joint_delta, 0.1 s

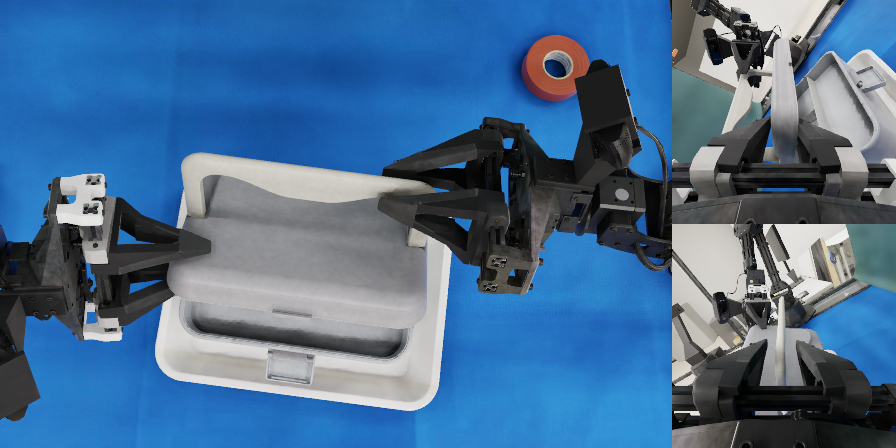R joints 9 -13 58 22 -45 15, -11 -59 247, 10 99 -3, 87 -11 -49, 32. L joints -29 -18 64 -47 -47 88, -62 113 212, 8 -98 -16, -55 9 -83, 22. Camera -154 3 792, 21 -2 -98, 1 -100 2

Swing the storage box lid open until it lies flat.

R523455529534493395533 L503492495501502499493
